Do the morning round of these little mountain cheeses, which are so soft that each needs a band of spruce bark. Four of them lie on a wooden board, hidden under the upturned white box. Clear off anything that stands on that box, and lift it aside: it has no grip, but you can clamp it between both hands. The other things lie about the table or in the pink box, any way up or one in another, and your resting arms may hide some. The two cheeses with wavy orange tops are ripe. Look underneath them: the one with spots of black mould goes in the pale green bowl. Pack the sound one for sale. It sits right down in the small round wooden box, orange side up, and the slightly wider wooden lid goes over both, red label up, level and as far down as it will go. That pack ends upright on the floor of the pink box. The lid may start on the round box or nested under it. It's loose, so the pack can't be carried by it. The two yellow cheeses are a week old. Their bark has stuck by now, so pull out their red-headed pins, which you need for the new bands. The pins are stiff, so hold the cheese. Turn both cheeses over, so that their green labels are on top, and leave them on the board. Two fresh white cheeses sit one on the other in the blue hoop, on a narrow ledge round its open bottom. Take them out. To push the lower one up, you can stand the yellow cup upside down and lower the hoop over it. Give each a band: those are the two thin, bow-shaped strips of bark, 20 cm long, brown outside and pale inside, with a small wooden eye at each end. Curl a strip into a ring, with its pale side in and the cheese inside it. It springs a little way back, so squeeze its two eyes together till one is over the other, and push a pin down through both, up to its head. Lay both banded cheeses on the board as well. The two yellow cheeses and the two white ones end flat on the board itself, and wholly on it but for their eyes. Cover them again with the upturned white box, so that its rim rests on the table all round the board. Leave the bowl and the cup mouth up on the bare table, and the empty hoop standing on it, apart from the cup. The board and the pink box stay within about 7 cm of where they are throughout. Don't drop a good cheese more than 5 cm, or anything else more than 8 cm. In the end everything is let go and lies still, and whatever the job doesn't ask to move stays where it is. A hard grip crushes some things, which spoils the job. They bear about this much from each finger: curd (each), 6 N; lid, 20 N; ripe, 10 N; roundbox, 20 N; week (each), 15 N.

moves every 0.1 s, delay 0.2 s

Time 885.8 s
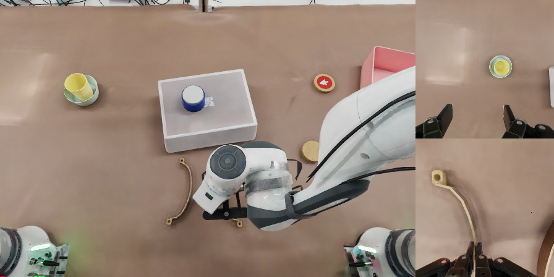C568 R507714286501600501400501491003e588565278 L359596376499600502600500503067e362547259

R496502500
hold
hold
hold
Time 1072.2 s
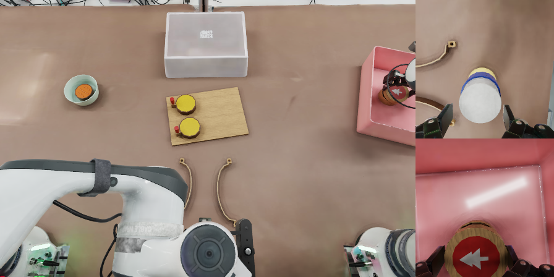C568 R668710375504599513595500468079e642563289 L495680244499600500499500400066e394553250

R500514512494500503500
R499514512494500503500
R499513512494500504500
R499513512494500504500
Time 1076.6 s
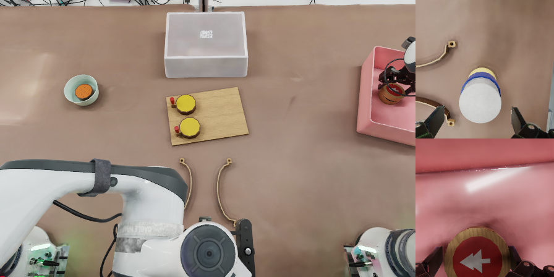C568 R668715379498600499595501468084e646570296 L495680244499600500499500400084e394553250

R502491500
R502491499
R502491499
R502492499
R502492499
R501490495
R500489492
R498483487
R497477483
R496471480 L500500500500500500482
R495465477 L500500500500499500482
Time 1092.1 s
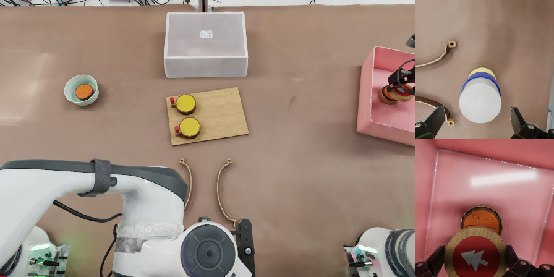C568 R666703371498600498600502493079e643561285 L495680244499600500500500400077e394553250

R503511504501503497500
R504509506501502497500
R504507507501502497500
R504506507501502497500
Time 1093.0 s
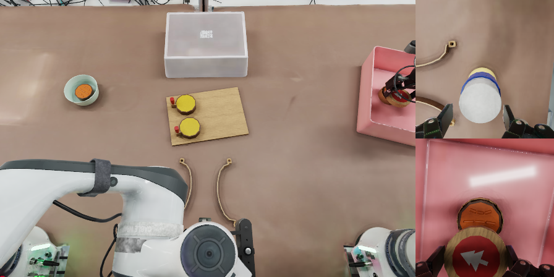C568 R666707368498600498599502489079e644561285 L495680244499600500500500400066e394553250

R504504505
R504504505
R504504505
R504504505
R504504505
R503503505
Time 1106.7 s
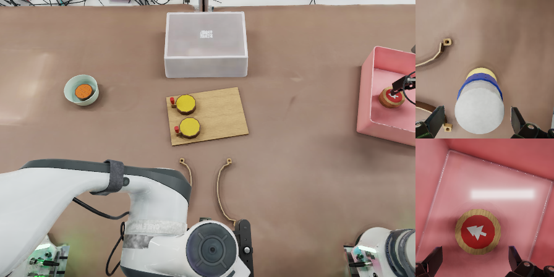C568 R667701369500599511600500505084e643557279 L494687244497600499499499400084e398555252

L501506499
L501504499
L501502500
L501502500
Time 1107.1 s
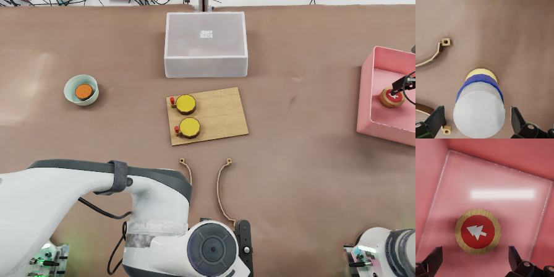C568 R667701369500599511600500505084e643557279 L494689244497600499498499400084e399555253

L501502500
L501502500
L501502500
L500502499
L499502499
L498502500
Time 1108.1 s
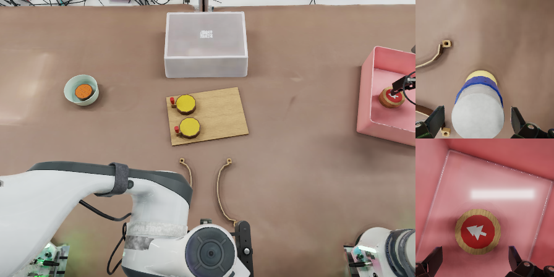C568 R668701369500599511600500505084e643557279 L495689243499600500500500400084e400555252

hold
hold
L499499501500500500482
L500499501500500500482
L500499501500500500482
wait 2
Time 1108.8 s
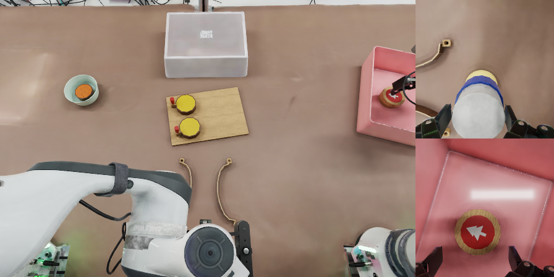C568 R668701369500599512600500505084e643557279 L495690243499600500500500400068e400555252

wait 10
L500495500
L500492500
L500485500
L500479500
L499478500
L498479499
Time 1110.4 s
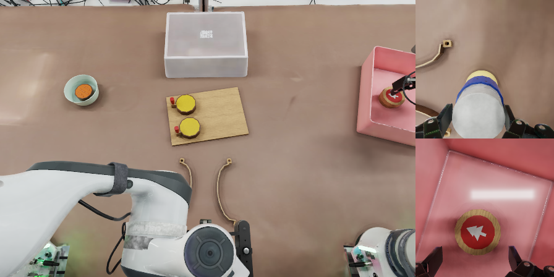C568 R668701369500599512600500505084e643557279 L495689244499600500500500400066e399555252

L498484498
L498489496
L498493495
L498495495
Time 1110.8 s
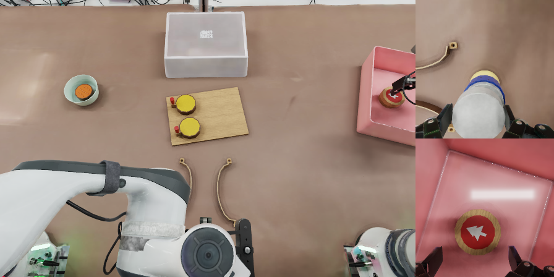C568 R668701369500599512600500505084e643558279 L495685245500600502500502400066e397554251

L498495494
L498495495
L499495496
L500496497
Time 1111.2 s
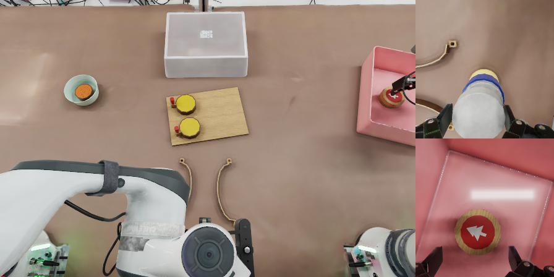C568 R668701369500599512600500505084e643558279 L495684244499600501501501400066e396554251

L500496498
L500497498
L500497498
L500497498
L500497498
L500497498
L500497498
L500498499
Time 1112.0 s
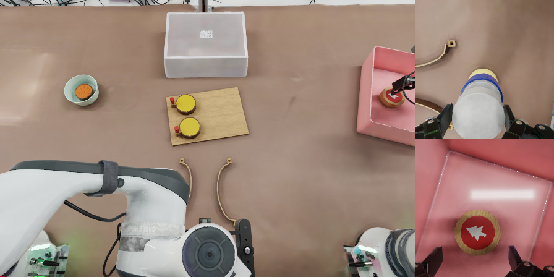C568 R668701369500599512600500505084e643558279 L495684244499600501500501400066e396554251

hold
hold
hold
hold
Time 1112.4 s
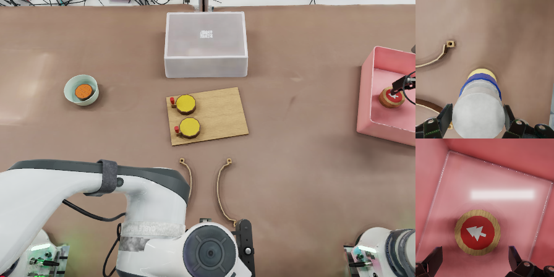C568 R668701369500599512600500505084e643558279 L495683244499600500500500400066e396554251

L502500505
L505500510
L512501524
L519501537
L529504554
L537508568
L543516576
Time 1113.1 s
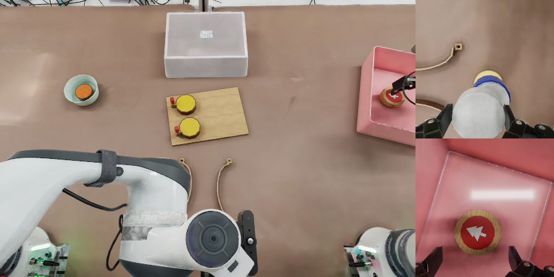C568 R668701369500599512600500505084e643558279 L498681252500600500500500400066e397555254

L547523581
L545540574
L543553566
L534564547
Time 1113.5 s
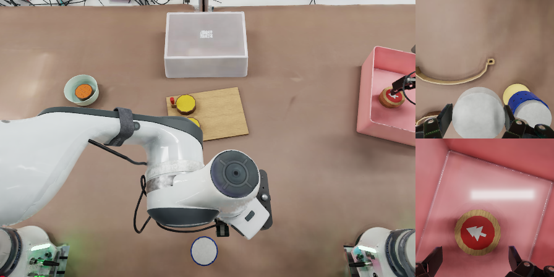C568 R668701369500599512600500505084e643558279 L507681271500600499501499400066e403559261

L526569532
L520564518
L515556511502502500500
L511542507503502500500
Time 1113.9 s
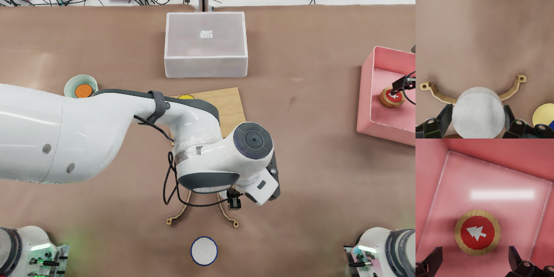C568 R668701369500599512600500505084e643558279 L514698285498600497501497400066e414570270

L509530506504502499500
L508520506504502499500
L507513506504502499500
L506511506504502499500
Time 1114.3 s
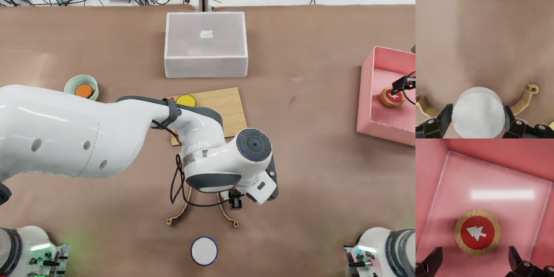C568 R668701369500599512600500505084e643558279 L516706285498600496501496400066e418576273

L506511506504502500500
L505512506504501500500
L505512505504501500500
L504513505504501500500
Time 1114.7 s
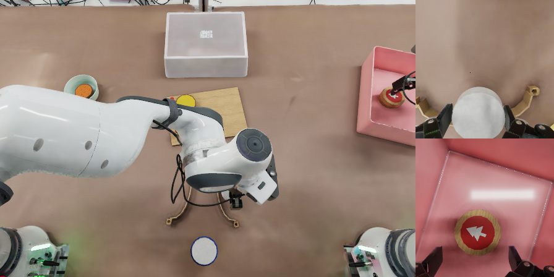C568 R668701369500599512600500505084e643558279 L516706286499600496501496400066e419576273

L504513505504501500500
L504513505504501500500
L504513505504501500500
L504513505504501500500
L504512504504501500500
L504509502
L504505500
L503501501
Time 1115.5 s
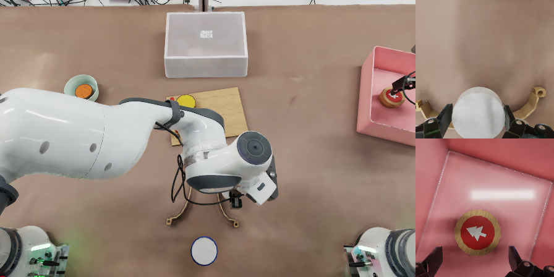C568 R668701369500599512600500505084e643558279 L516708287498600498498498400066e419577273

L502499501
L501499502
hold
hold
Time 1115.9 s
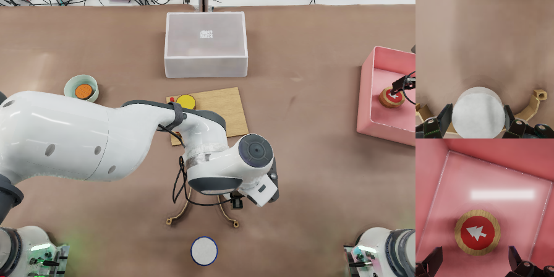C568 R668701369500599512600500505084e643558279 L517709287498600499498499400066e420578273

L499504501
L499507501
L498512500
L497514499
L497513499
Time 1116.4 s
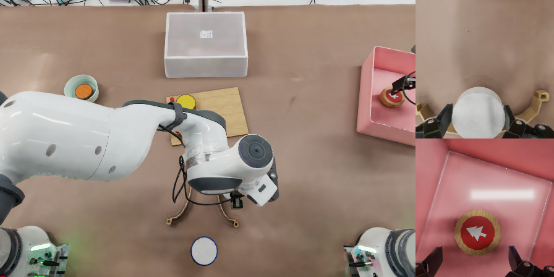C568 R668701369500599512600500505084e643558279 L517710287498600500499500400066e421578273

L496512499
L496510499
L496509499
L496507499
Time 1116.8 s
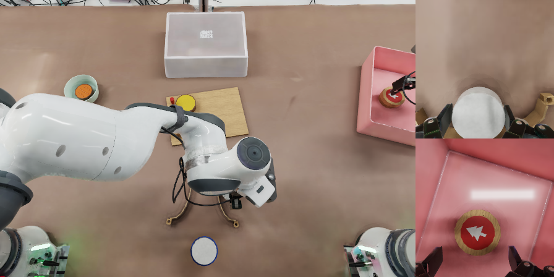C568 R668701369500599512600500505084e643558279 L517713287498600499499499400066e422580274

L495507499
L495507498
L495505498
L495503498
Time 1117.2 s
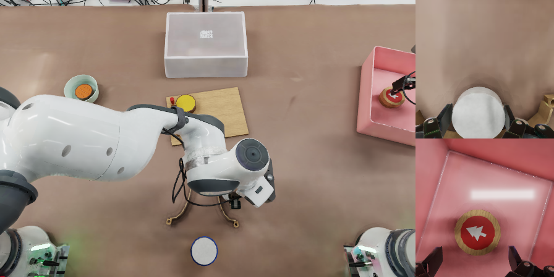C568 R668701369500599512600500505084e643558279 L516716287498600500499499400066e422581274

L495501498
L496500498
L496500498
L496500499
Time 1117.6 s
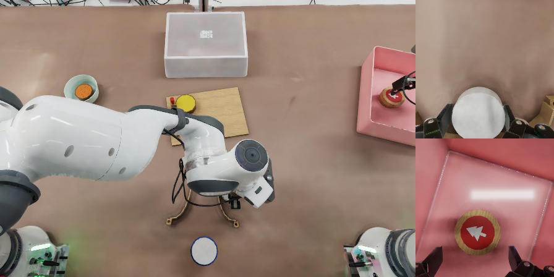C568 R668701369500599512600500505084e643558279 L516717287498600500499500400066e423582274

L496499499
L496499499
L496499499
L496499499
L496499499
L496499499
L496499499
L496499499
L496499499
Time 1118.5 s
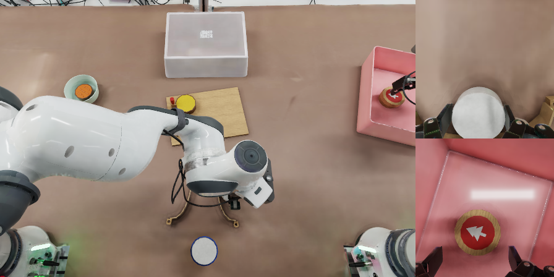C568 R668701369500599512600500505084e643558279 L516717287499600500499500400066e423582274

L497499500
L498499500
hold
hold
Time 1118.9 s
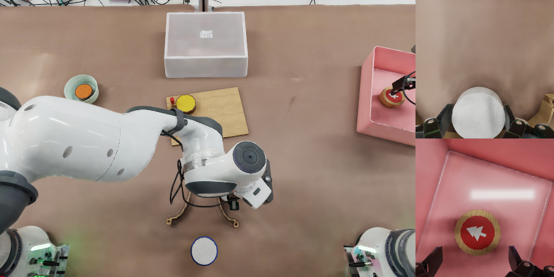C568 R668701369500599512600500505084e643558279 L515717287499600500499500400066e422581274

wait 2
R500495500500499500500 L501499501500499500508
R500489500 L501499501500499500508
R499474501500497500500 L501499501500499500508
R498459501501495500500
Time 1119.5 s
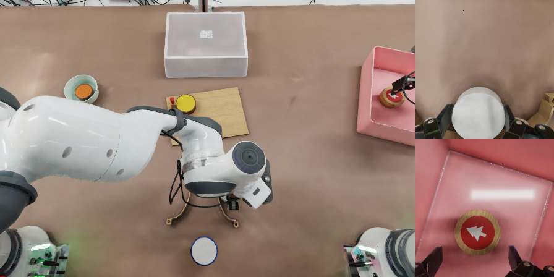C568 R668701369500599511600500506084e643557279 L515717287498600500499500400070e422581274

R483450515502492500500 L501494500
R469447527502490500500 L501489500
R451459541502490500500 L501476500
R440474550502489501500 L500465499
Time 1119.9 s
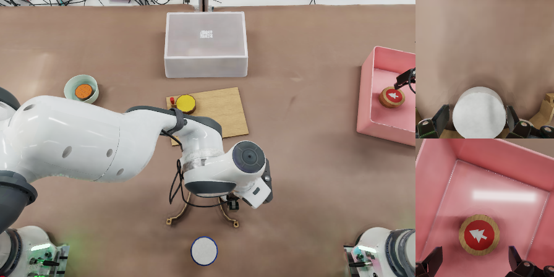C568 R666693373498599512599500512084e641556277 L515717287499600500500500400074e422580274

R430489547502490501500 L493452487499500501510
R424499543502491501500 L488443474498500501510
R420505531501491501500 L478441454497500501510
R418506522501490500500 L470443440497500501500
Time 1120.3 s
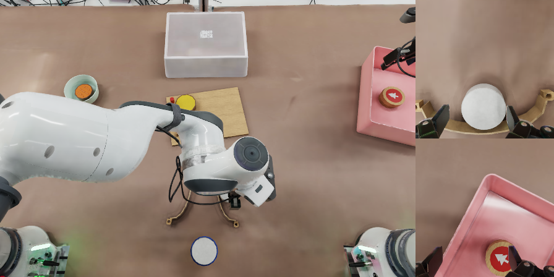C568 R649683386496599514597501525084e637556277 L516708287499600502500502400078e419576272

R418505511501490500500 L464449431497500501500
R418502503502491499500 L460455427
R418501497503491499500 L460461428
R417500493504491499500 L461466430
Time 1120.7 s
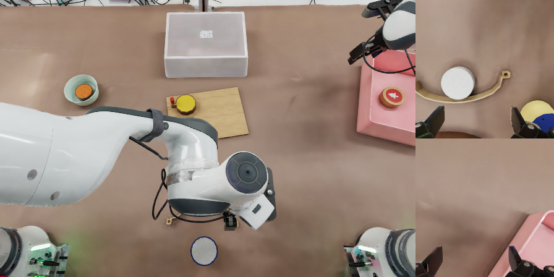C568 R623685392491599514593503536084e633558282 L510692272500600502499502400084e409564264

R420501482504491499500 L466474438
R424503471504490499500 L470480444
R435504453504490499500 L479495459
R446502438505489499500 L487508472
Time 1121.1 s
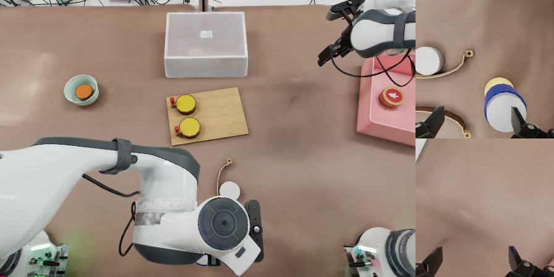C568 R593684389487598514588505548084e627557282 L498683250499600502499502400084e399555254

R465498423505490498500 L495513484
R479494412505491498500 L502514490497499499500
R493491405506491497500 L506509493497499499500
R503490402507491497500 L508506494
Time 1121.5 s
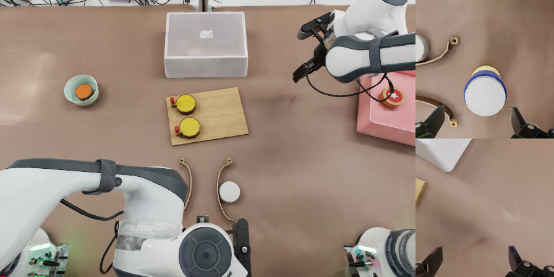C568 R574687372482598513581507559084e622554275 L493685245498600502499502400084e395553251

R509490402507491496500 L509503494
R511490404508491495500 L510502494
R511490409509492496500 L510502495
R510489414509492496500 L510502495
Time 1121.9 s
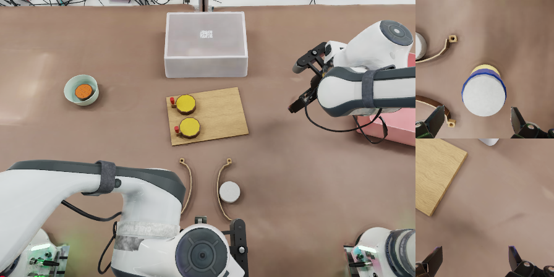C568 R569687348479597511574509567084e616549258 L492686245499600502500502400084e395553251

R512489425509492497500 L510502495
R513489435509492498500 L510502495
R513490448507495499500 L510502495
R512491458506498500500 L509502495
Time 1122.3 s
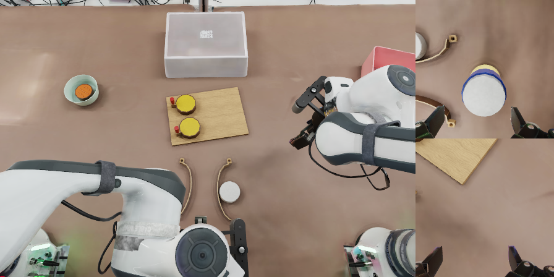C568 R567687323480597512567505574084e614548234 L492686245499600502500502400084e396553251

R512492471505500500500 L508501495
R511494481504501501500 L507500496
R511494489503502501500 L506499496
R510495494502503501500 L505498496
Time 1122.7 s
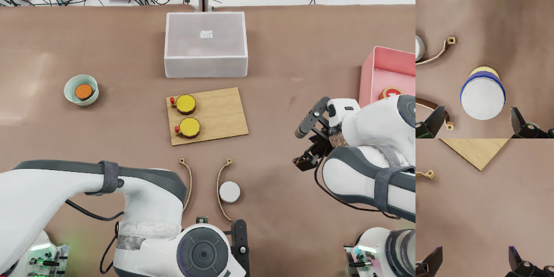C568 R567686310480597514562502578084e618550220 L493687244499600501500501400084e396554252

R509494497502503501500 L504498497
R508494498502503501500 L503499497
R508494498502503501500 L502499497
R508494498502503501500 L502499497
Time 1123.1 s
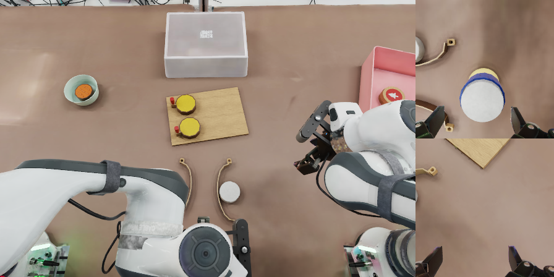C568 R568687309480597514562501579084e619551218 L494687244499600501500501400084e397554252

R508494498503503501500 L502499497
R508494498503503501500 L502499497
R507494498503503501500 L502499497
R506493499503503501500 L502499497
R505493500502503501500 L501499497
R505494500502503501500
R505494499502502501500
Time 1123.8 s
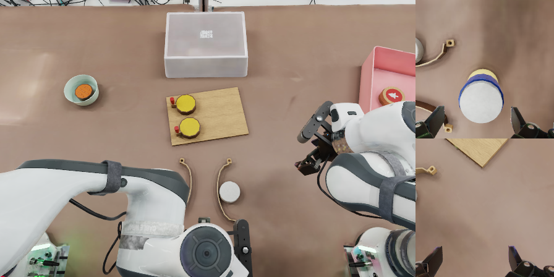C568 R568687308480597514562501578084e619551217 L495686244500600500500500400084e397554252

R505494499502502501500
R505494499502502501500 L498499502
R505494499502502501500 L499499502
R505494499502502501500 L499499502
